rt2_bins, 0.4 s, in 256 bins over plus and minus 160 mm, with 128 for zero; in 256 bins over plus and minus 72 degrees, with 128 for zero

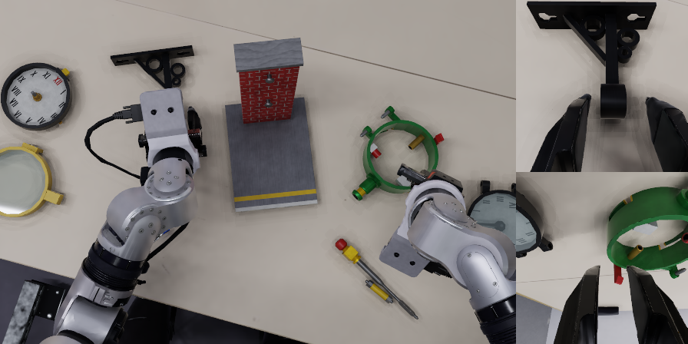R 326 -220 76, 47 -14 -87, 29 96 0, 21. L 369 128 26, 74 23 -63, 30 -95 1, 40. Camera 142 -30 848, 20 4 -98, 18 -98 0

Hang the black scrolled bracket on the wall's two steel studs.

0 128 128 128 128 128 128 192 134 130 123 128 128 128 130
